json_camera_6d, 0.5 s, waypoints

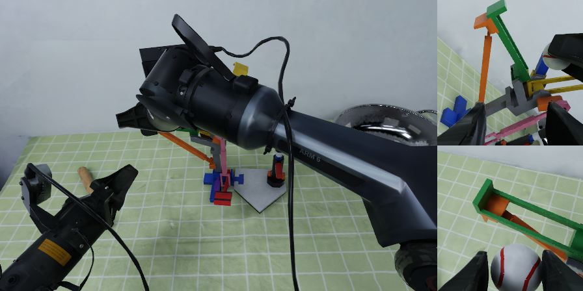R -97 -47 483, -25 7 97, 94 -21 26, 33. L -156 55 450, 40 -60 70, 46 -52 -71, 38. Camera 547, -7 -71 -70
{"right": {"position": [-0.097, -0.047, 0.483], "rotation": [-0.224, -0.975, 0.011, 0.941, -0.213, 0.262], "gripper": 0.033}, "left": {"position": [-0.156, 0.055, 0.450], "rotation": [-0.791, -0.608, -0.070, 0.465, -0.523, -0.714], "gripper": 0.038}}

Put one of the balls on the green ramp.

{"right": {"position": [-0.117, -0.067, 0.517], "rotation": [-0.184, -0.981, -0.060, 0.946, -0.193, 0.262], "gripper": 0.000}, "left": {"position": [-0.156, 0.055, 0.450], "rotation": [-0.790, -0.609, -0.067, 0.464, -0.523, -0.715], "gripper": 0.040}}
